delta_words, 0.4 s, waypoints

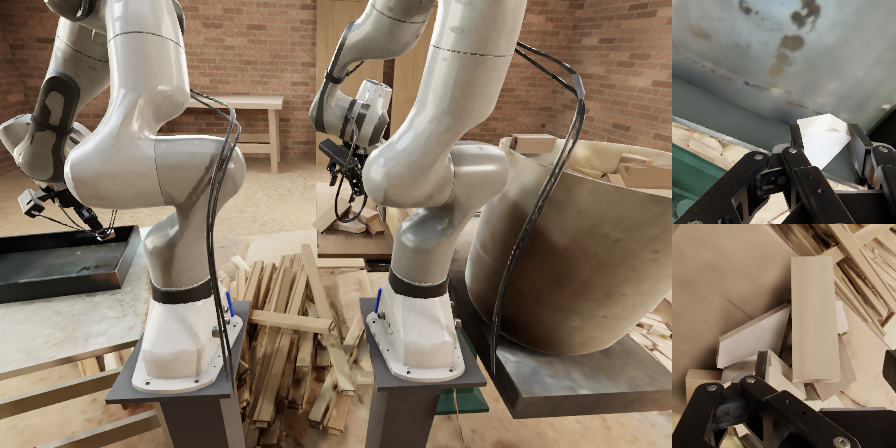R 31 398 963, -22 95 23, -67 -32 67, 84. L -671 503 858, 20 96 19, -70 1 71, 37. Camera 599, 2 46 89, 100 -4 0

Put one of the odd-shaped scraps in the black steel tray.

R left 9 down 38 away 10 tipaway 0 close 20 L right 1 down 44 away 3 tipaway 0 close 37
